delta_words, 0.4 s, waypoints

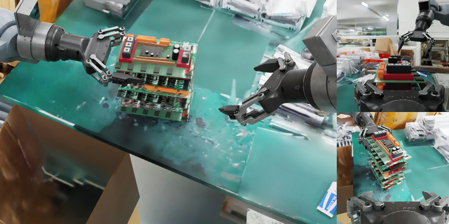R 119 553 400, -49 72 48, 64 -8 77, 103. L -40 584 487, 98 8 -19, -19 0 -98, 89. Camera 710, 0 84 54, 100 0 0

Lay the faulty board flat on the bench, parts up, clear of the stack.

R left 7 up 8 away 41 tipnear 5 ccw 9 tipright 3 L up 20 tipaway 0 close 23
